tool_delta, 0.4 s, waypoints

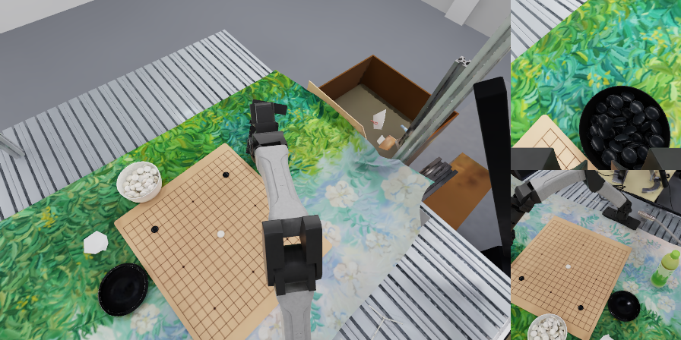R 11 712 469, -3 75 66, 98 14 -11, 26. Camera 805, 0 87 49, 100 0 0

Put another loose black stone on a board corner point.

R487511523499496500501
